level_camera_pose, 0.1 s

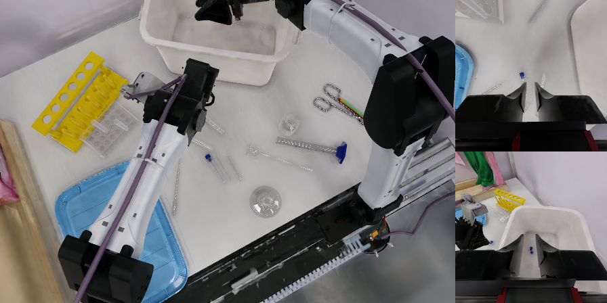R -61 525 421, -98 19 2, 3 3 100, 27. L -106 667 215, -33 88 35, 55 -12 83, 23. Camera 741, -1 98 21, 100 1 0
R485631355402519502503503600027 L473667304467588535555488583023

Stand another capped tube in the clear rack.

R485631355402519502503503600028 L477669297477597510544501590023
